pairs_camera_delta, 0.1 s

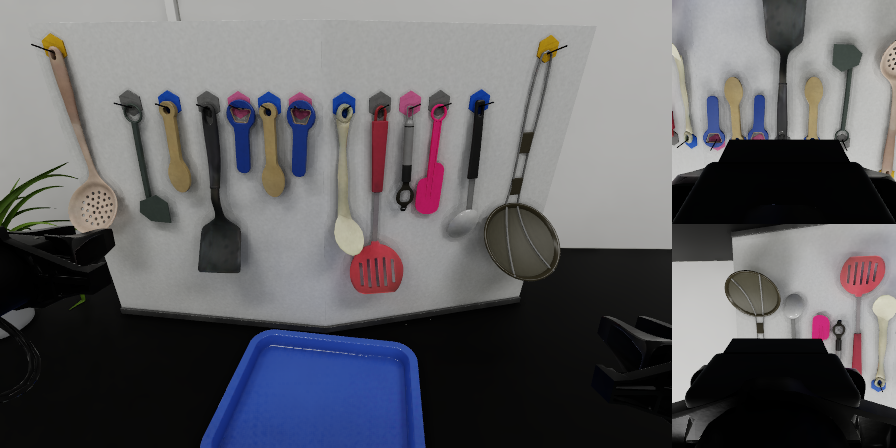R 282 104 329, 2 -24 97, -100 -2 1, 30. L -262 16 355, 14 -32 94, -99 -7 13, 38. Camera 549, 0 -90 -43

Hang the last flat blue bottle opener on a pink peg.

R: position x=+0 y=+0 z=+0 rotation rx=+0.0 ry=+0.0 rz=+0.1 grip=+1 | L: position x=-38 y=+64 z=-21 rotation rx=-4.8 ry=-5.8 rz=-2.4 grip=-1
